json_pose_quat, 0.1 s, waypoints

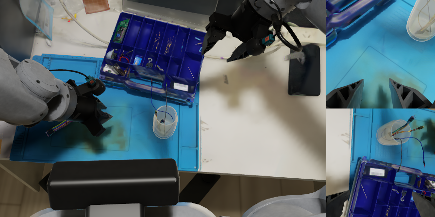R 396 -193 222, -9 39 -92, 3 92 39, 62. L 328 51 75, 22 -47 -85, -86 -51 6, 26. Camera 0 -16 846, 40 -8 -91, -5 -100 7
{"right": {"position": [0.396, -0.193, 0.222], "rotation": [0.047, -0.007, -0.979, -0.201], "gripper": 0.062}, "left": {"position": [0.328, 0.051, 0.075], "rotation": [0.160, 0.842, -0.467, 0.220], "gripper": 0.026}}

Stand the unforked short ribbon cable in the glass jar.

{"right": {"rotation": [0.047, -0.005, -0.979, -0.197]}, "left": {"position": [0.350, 0.077, 0.065], "rotation": [0.087, 0.868, -0.472, 0.124], "gripper": 0.027}}
